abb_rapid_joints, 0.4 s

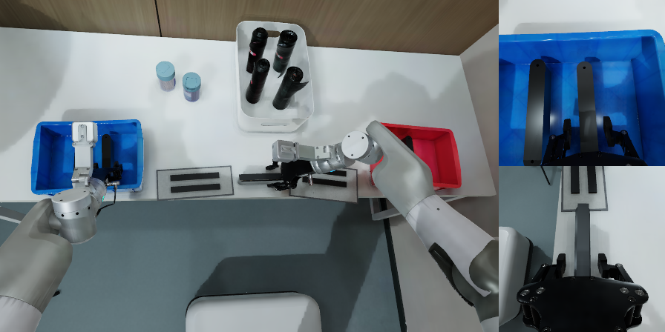R joints 74 6 -107 -27 50 -1 58, 530 16 49, -3 60 -80, 100 6 0, 42. L joints -57 60 83 -73 -99 21 17, 544 440 43, 59 6 -80, 12 -99 1, 41. Camera 298 210 875, 29 -15 -94, -2 -99 15
T_ROB_R: MoveAbsJ [73.7,6.1,-107.4,-26.8,49.6,-1.0,57.9], vmax, fine, tool0;
T_ROB_R: g_MoveTo 41.5;
T_ROB_L: MoveAbsJ [-56.8,59.7,83.3,-72.8,-98.6,21.5,17.5], vmax, fine, tool0;
T_ROB_L: g_MoveTo 41.2;

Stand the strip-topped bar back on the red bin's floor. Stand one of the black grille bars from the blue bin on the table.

T_ROB_R: MoveAbsJ [72.2,3.9,-107.5,-22.2,49.7,-2.6,59.0], vmax, fine, tool0;
T_ROB_R: g_MoveTo 8.9;
T_ROB_L: MoveAbsJ [-56.8,59.7,83.3,-73.1,-98.3,21.5,17.7], vmax, fine, tool0;
T_ROB_L: g_MoveTo 9.5;
